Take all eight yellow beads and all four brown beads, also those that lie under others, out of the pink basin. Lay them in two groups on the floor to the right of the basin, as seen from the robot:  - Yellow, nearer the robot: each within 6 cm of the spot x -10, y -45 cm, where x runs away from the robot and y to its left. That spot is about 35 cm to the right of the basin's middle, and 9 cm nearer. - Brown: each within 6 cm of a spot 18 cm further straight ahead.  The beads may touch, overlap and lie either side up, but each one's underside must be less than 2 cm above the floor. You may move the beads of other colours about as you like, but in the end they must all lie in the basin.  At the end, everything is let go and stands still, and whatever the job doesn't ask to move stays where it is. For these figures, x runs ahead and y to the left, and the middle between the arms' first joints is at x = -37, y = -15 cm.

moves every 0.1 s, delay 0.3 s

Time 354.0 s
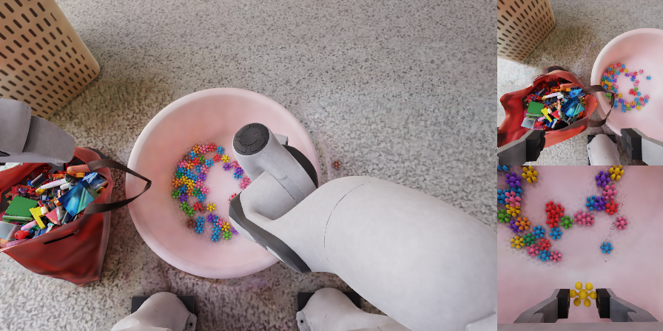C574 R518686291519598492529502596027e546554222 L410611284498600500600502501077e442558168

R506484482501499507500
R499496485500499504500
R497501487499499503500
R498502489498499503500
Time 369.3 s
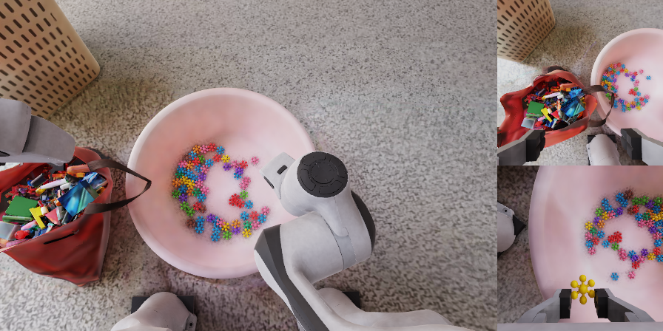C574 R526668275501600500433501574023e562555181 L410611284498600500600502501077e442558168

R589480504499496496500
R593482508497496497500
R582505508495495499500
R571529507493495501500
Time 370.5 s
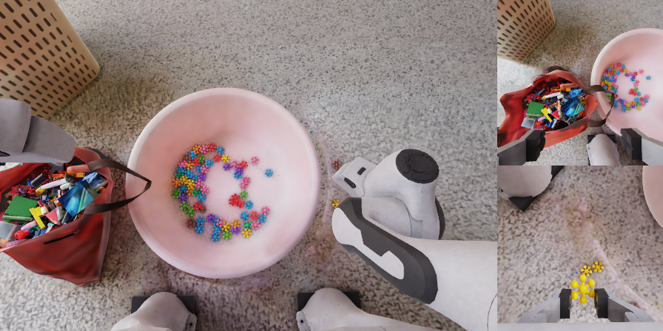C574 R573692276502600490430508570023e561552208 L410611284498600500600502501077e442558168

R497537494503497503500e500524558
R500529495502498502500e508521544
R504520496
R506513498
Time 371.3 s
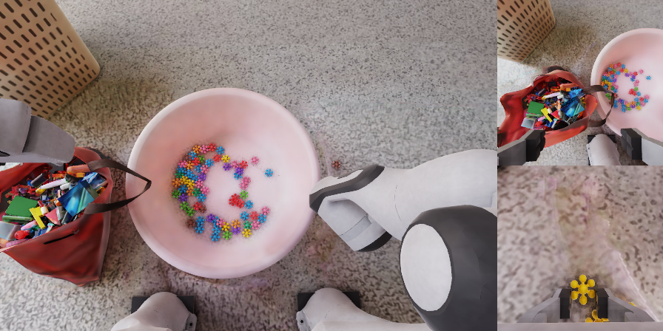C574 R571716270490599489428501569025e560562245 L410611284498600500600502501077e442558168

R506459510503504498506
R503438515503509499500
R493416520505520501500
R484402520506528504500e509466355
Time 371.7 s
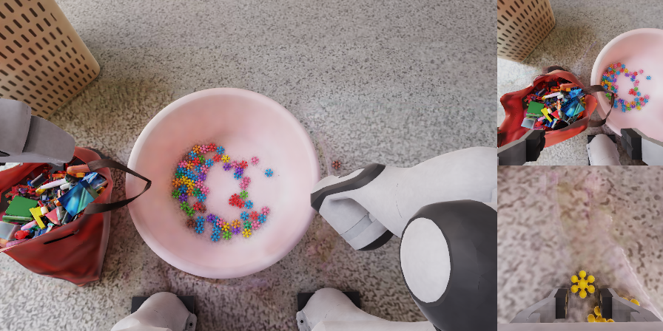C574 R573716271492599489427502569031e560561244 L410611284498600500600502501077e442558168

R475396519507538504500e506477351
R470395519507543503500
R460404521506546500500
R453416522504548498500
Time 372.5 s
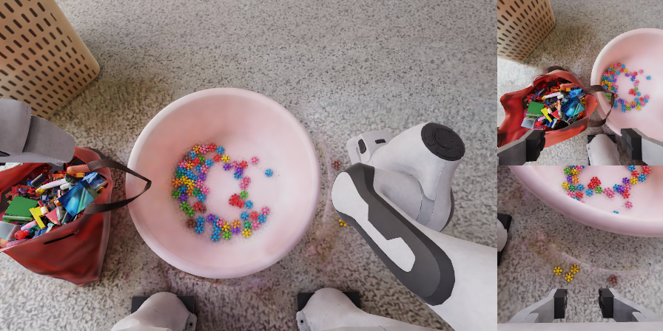C574 R563671288491600497487502599032e558551194 L410611284498600500600502501077e442558168

R413512524497552501500
R414523529497550502500
R417535534496546503500
R420543537496542504500
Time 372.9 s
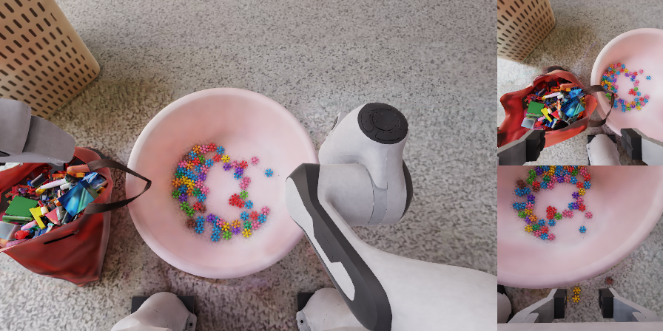C574 R540663294498600501541500591032e552552192 L410611284498600500600502501077e442558168

R424549540496534504500
R429553542497528502500
R432556543498518502500
R432558542499510502500
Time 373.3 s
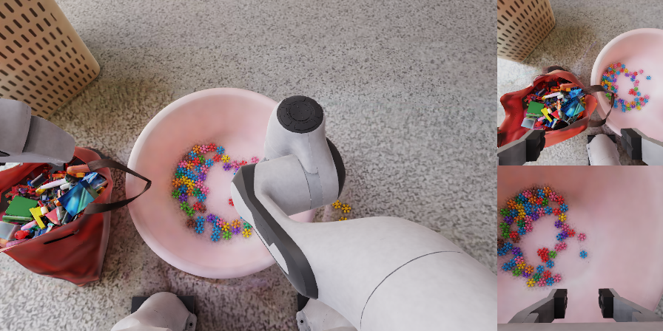C574 R515671300499600500578500563032e547552210 L410611284498600500600502501077e442558168

R438554537500504501500
R444549533
R457537526
R468525521
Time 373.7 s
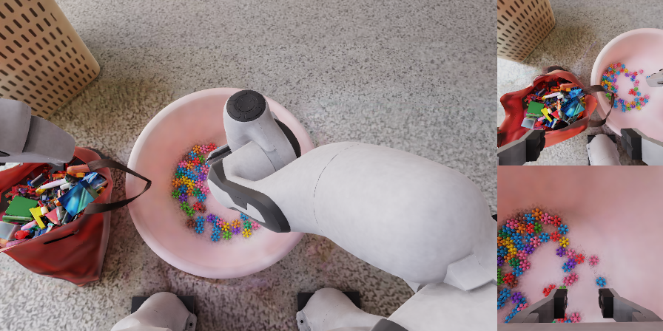C574 R496686310500600499588501547032e544558237 L410611284498600500600502501077e442558168

R481511515
R489502510503500500500
R494496506503500500500
R496494504503499499500
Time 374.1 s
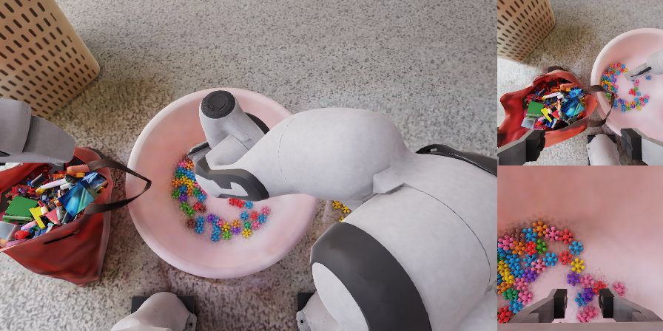C574 R483699316500600497589502546032e540568253 L410611284498600500600502501077e442558168

R497494502503499500500
R497494502
R497494501
R498495500
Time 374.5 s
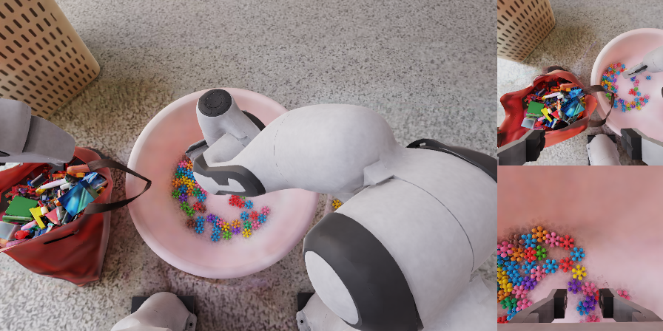C574 R482701318500600497589502546032e538570255 L410611284498600500600502501077e442558168

R500495500
R502495499
R503496499
R503498498
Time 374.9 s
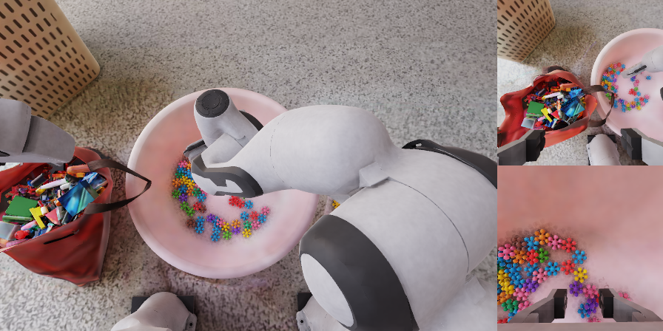C574 R481700319500600499589501547032e538570255 L410611284498600500600502501077e442558168

R502499497
R502501496
R502501496
R501501497
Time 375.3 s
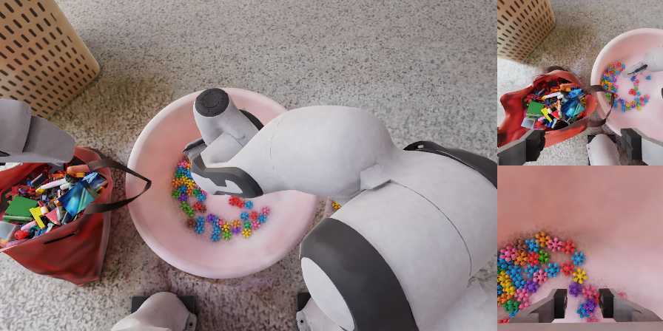C574 R481699319500600500589500546032e538570254 L410611284498600500600502501077e442558168

hold
hold
hold
hold
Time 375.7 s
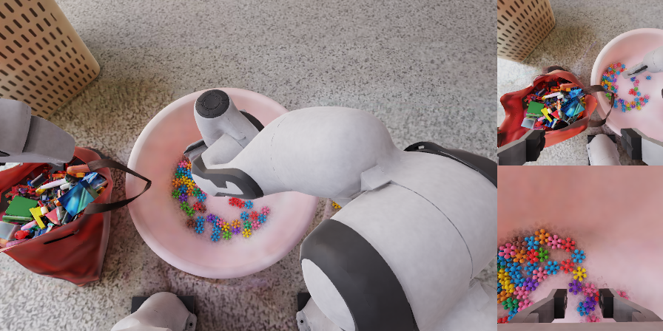C574 R481699318500600499588500547032e538570254 L410611284498600500600502501077e442558168

R499510500
R499520500
R499532500
R497543501
R496545502
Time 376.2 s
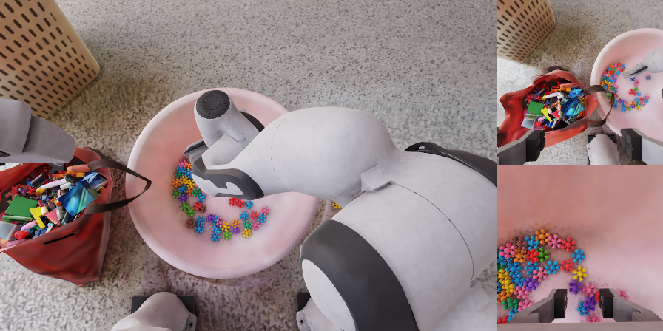C574 R482699318500600500589500547032e537570254 L410611284498600500600502501077e442558168

R495543503
R494535505
R494528508
R493522509
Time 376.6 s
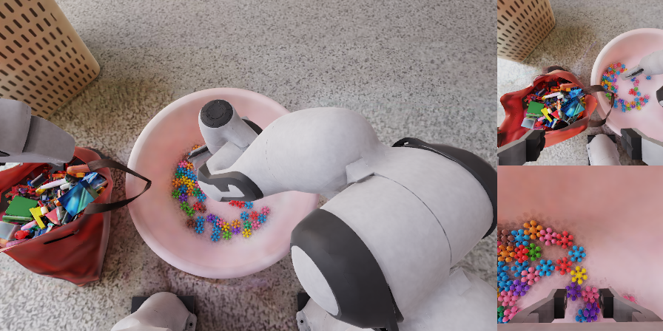C574 R483707317500600500589500546032e536573257 L410611284498600500600502501077e442558168

R493519509
R493517509
R494517509
R494515509
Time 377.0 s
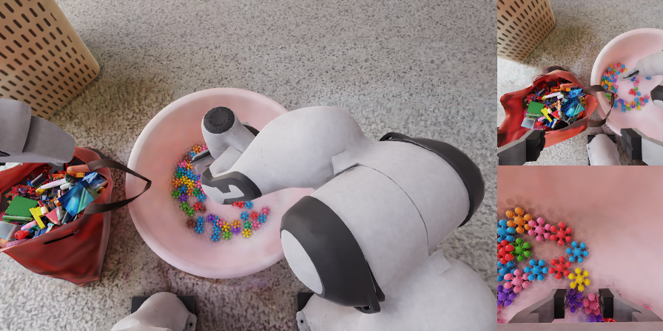C574 R483713316499600500589501546032e534576260 L410611284498600500600502501077e442558168

R494514508
R494513508
R494512508
R494511508
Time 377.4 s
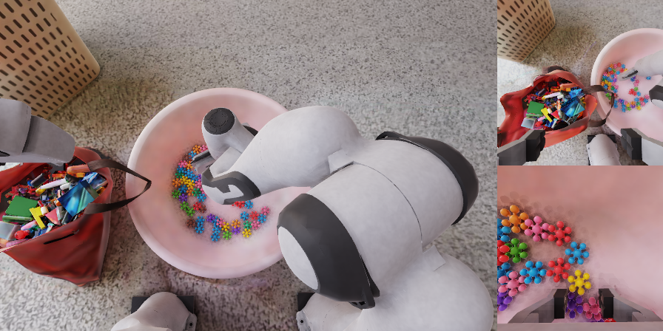C574 R483714316499600500589501546032e533577261 L410611284498600500600502501077e442558168

R494511508
R494511507
R496509505
R498505503
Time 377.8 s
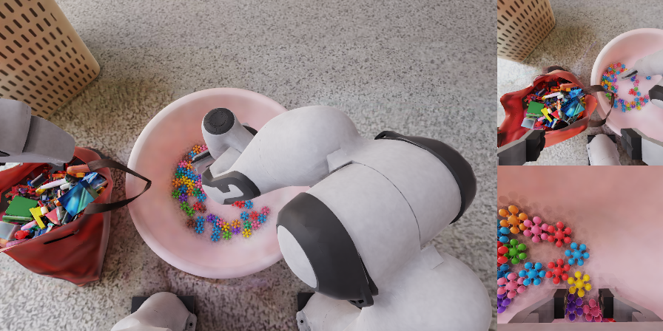C574 R482715317499600500589501546032e533578261 L410611284498600500600502501077e442558168

R500504500
R502504498
R502504498
R502504498
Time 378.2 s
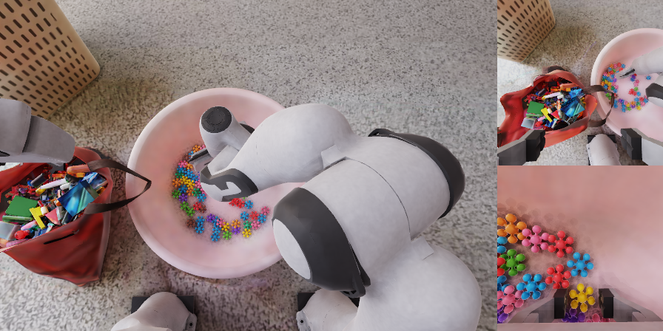C574 R481717319499600500588501547032e532579263 L410611284498600500600502501077e442558168

R502504498
R502504498
R502504498
R502504498
R502504498
R502504498
R500504497499500499506
R499505497499500499506
R497504496499500499516
R496502497500500499512
R496500498500500499524
R497500498500500500516
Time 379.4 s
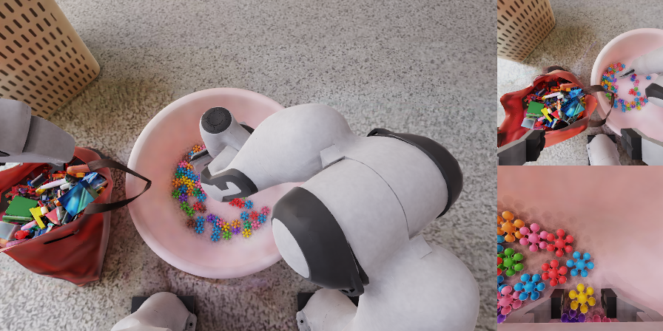C574 R481717318499600500589501546040e532580263 L410611284498600500600502501077e442558168

R497500497499500500521
R496500496499500500510
R496490496499500500508
R496480495
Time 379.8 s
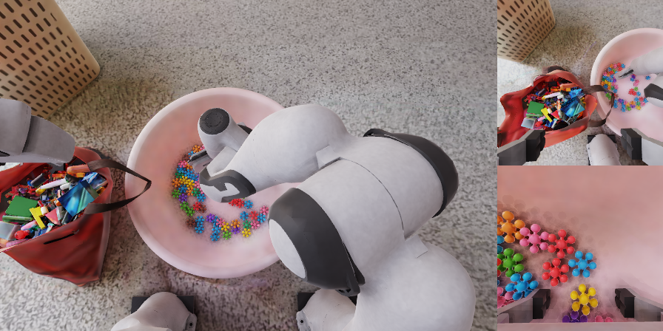C574 R480718318500600500589500546068e531580263 L410611284498600500600502501077e442558168

R499468497
R502456498
R506452499499500500495
R508452498499500500495
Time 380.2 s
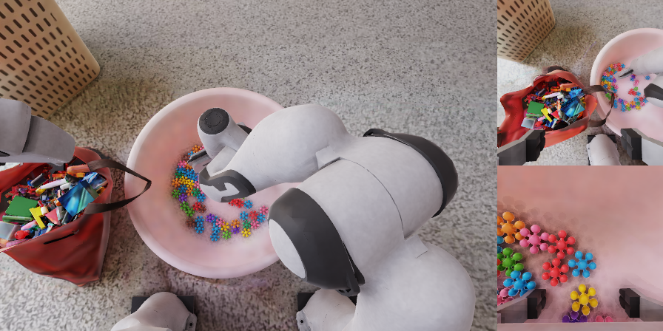C574 R480718318500600500589500547076e531580262 L410611284498600500600502501077e442558168

R509462496499500501493
R509473492498499501493
R508481489498499502493
R508485488498499502493
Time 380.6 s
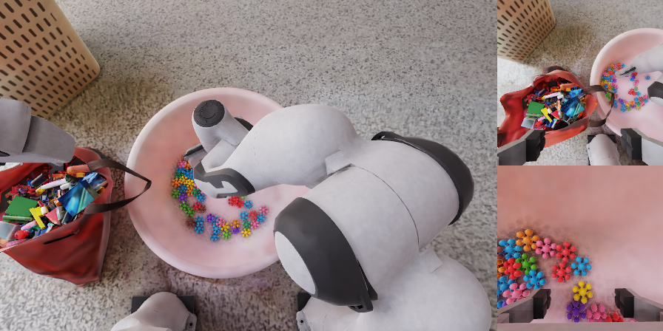C574 R479710320501600501589498546068e532577260 L410611284498600500600502501077e442558168

R507485489498498502493
R506484490498498502493
R506484492
R505486494500499500493
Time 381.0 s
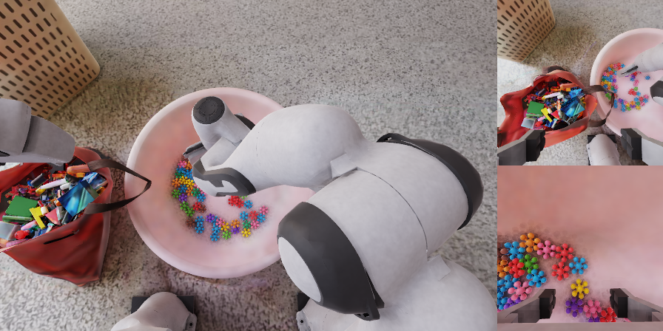C574 R479708321501600501589498545049e533575258 L410611284498600500600502501077e442558168

R504490496500499500494
R501495498
hold
R498503501
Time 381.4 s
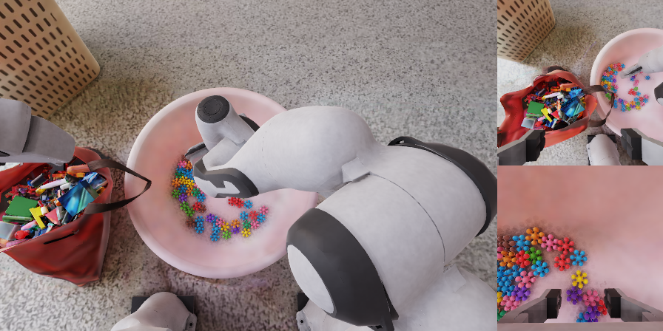C574 R481705319500600500589500546044e535572256 L410611284498600500600502501077e442558168

R498504502
R498504502
R498504503
R498504503
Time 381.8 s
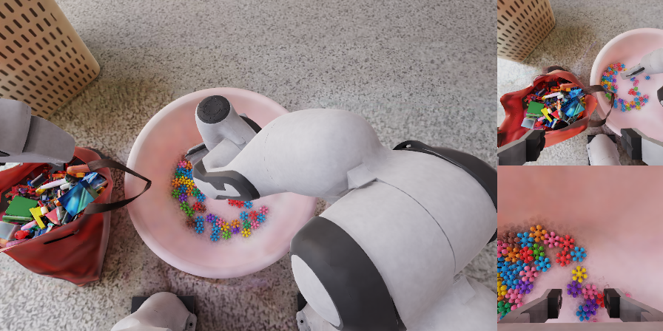C574 R481703318500600500588500547043e535571255 L410611284498600500600502501077e442558168

R498504503
R498504503
R498503503
R498502503
R498501504
R499500503
R499500502
hold
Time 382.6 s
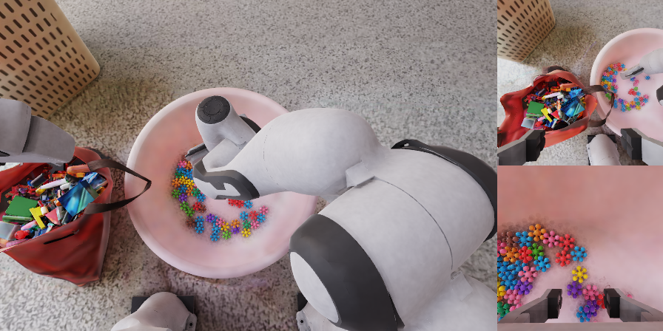C574 R481704318500600499588500547043e535571255 L410611284498600500600502501077e442558168

hold
hold
hold
R499508499500500500495
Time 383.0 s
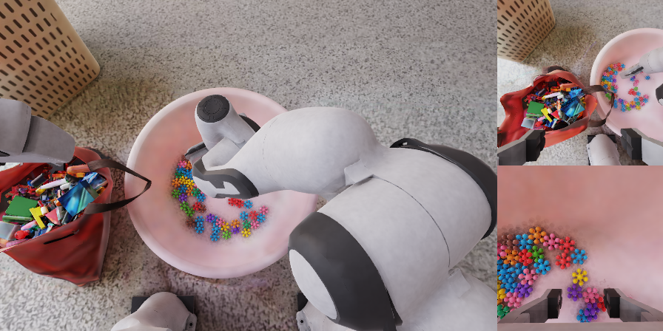C574 R481704318500600500588501547043e535572256 L410611284498600500600502501077e442558168

R498517499500500499495
R498526500
R497532501
R496531502
R496527502
R496519503
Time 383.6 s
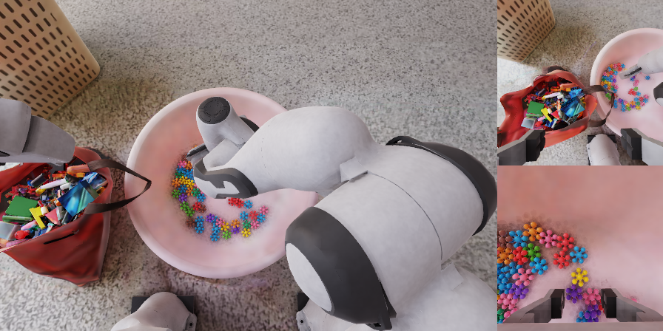C574 R481708318500600498589501546037e534574258 L410611284498600500600502501077e442558168

R496512503503500500500
R497506503503500499500
R497504503503500499500
R497502503503500499500
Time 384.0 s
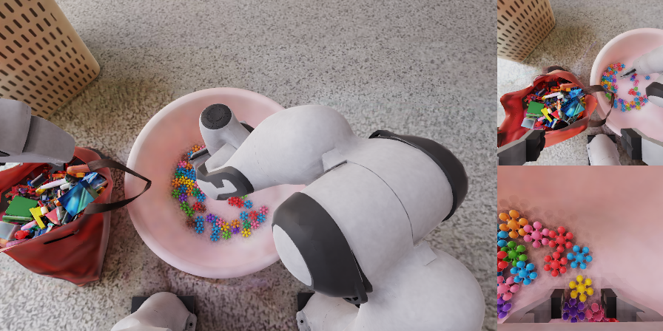C574 R481716317500600497589502546037e532578261 L410611284498600500600502501077e442558168

R497501502503499499500
R498501502503499499500
R498501501503500499500
R498501501503500499500
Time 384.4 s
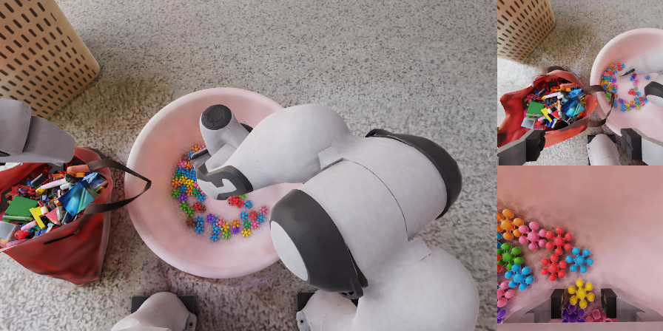C574 R481717318499600497589502546037e531580262 L410611284498600500600502501077e442558168

R498501501
R498501500
hold
hold
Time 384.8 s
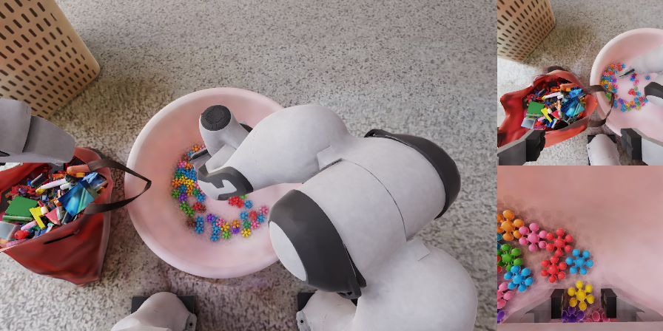C574 R481717318500600499588501547037e531580262 L410611284498600500600502501077e442558168

hold
hold
hold
hold
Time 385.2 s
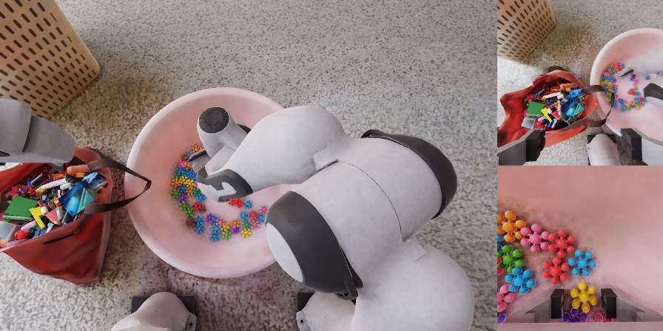C574 R480717318500600499589500546037e530580262 L410611284498600500600502501077e442558168

hold
R500499500500499500495
R500499500500500500495
R500500500500500500493
R500500500500500500493
R500493500500500500493
R500487500500500500493
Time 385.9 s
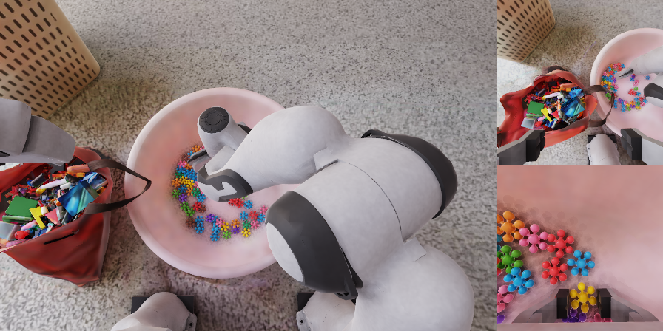C574 R480717318500600500589500546029e530580262 L410611284498600500600502501077e442558168

R502470499501500499495
R504454497502500497495
R524437488503496494506
R543427476503492491500
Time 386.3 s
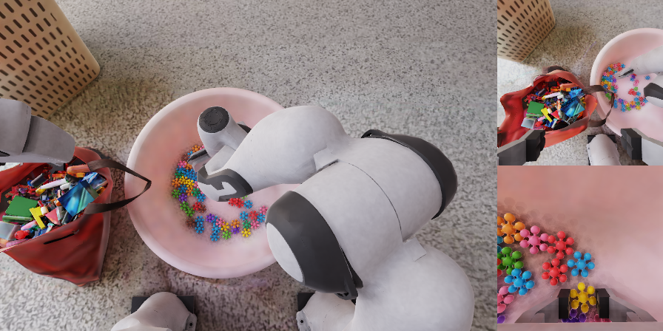C574 R480717319500600500589500546025e531579261 L410611284498600500600502501077e442558168

R564425464502484490500
R578428457500478490500
R587433453498473494500
R589438452495471497500
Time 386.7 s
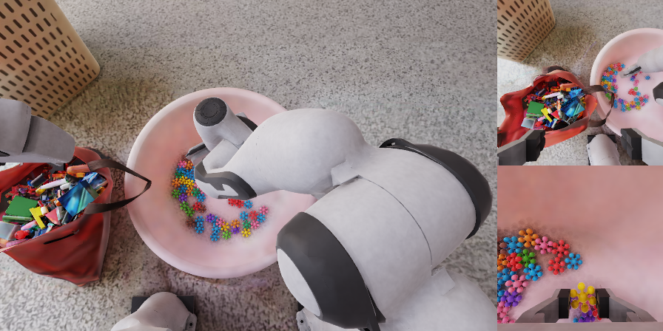C574 R483703320504600504587495549025e534571254 L410611284498600500600502501077e442558168

R586441450494472503500
R582442450493474506500
R569450454495479507500
R557458458496484506500
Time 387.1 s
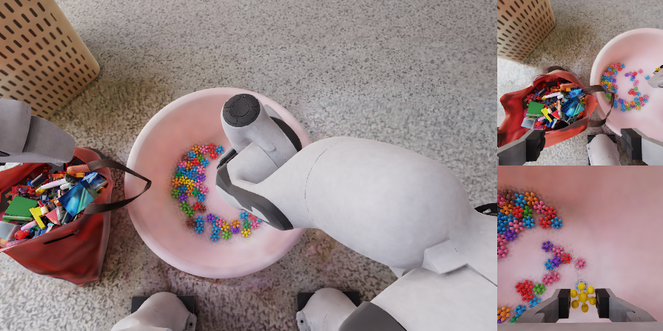C574 R505685312508600505571491570025e543557234 L410611284498600500600502501077e442558168

R535473467498491505500
R517486474498495504500
R506496481498497503500
R502501484497498502500
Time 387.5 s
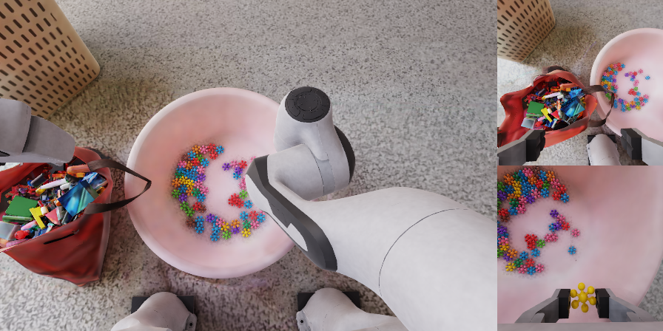C574 R527670304503600502555497583025e551551212 L410611284498600500600502501077e442558168

R501502486497498502500
R501501487497498502500
R501500489498498502500
R501498492
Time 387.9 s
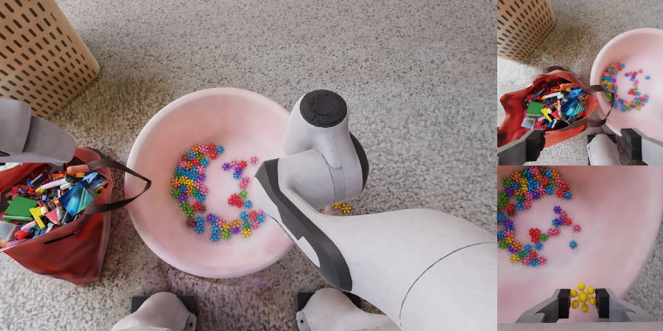C574 R528669302502600502554497584025e552551207 L410611284498600500600502501077e442558168

R502496495
R502496497
R502497499
hold
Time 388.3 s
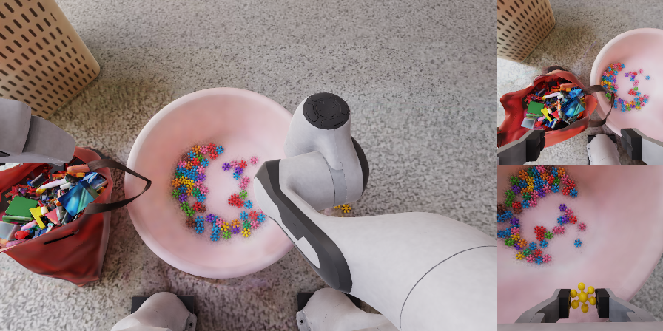C574 R528669299500600499553501585025e552551206 L410611284498600500600502501077e442558168

hold
R500502502
R499502502
R499502502
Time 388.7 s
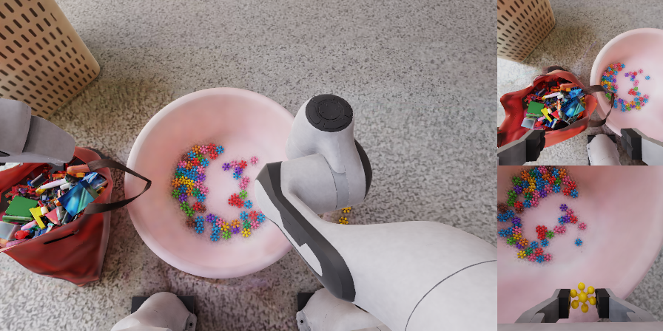C574 R529668299500600500553500585025e553551203 L410611284498600500600502501077e442558168

R499502502
R499502502
R499502502
R499502502
R510496497
R521490493500500499500
R546490482500498498500
R568490472501496496500
R584495462501494495500
R589500457501492494500
R583515456501491495500
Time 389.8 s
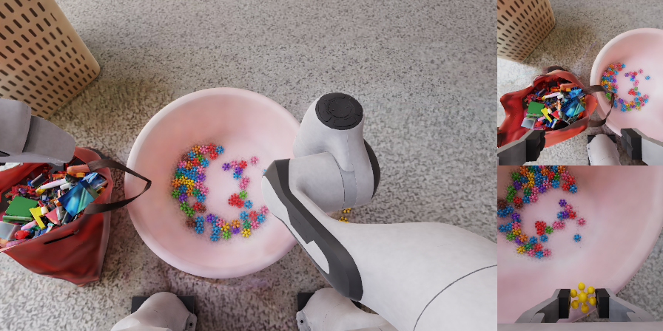C574 R535668298500600498552501585025e553551201 L410611284498600500600502501077e442558168

R576529459500491496500
R561550467501491498500
R550566474501491499500
R536582483501491500500
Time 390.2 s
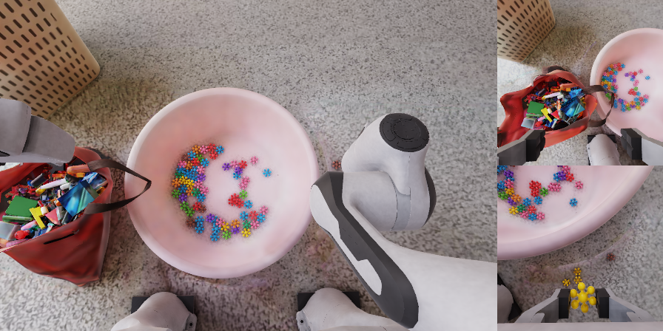C574 R561670288504600497546501589025e555552193 L410611284498600500600502501077e442558168

R527593489499492502500
R518590495498494503500
R514584499497497503500
R510568503498498502500
